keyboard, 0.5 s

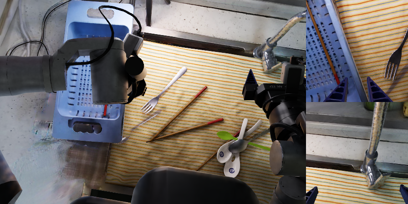R 293 900 260, 0 57 82, 100 1 0, 103. L -70 961 243, 7 98 19, 93 1 -37, 26. Camera 1056, 0 98 20, 100 0 0

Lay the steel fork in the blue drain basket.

L> d90 f28 w5 e19
